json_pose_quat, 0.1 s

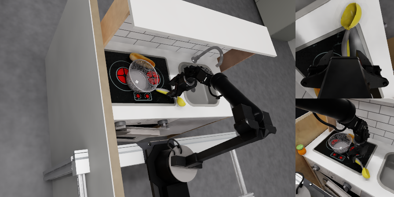R 270 -69 47, 3 0 -100, -90 43 -2, 45. Camera 1 500 697, 28 -55 -79, -19 -84 52
{"arm": {"position": [0.270, -0.069, 0.047], "rotation": [0.014, -0.535, 0.845, -0.006], "gripper": 0.045}}

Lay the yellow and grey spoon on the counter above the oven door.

{"arm": {"position": [0.267, -0.068, 0.027], "rotation": [0.008, -0.536, 0.844, -0.002]}}
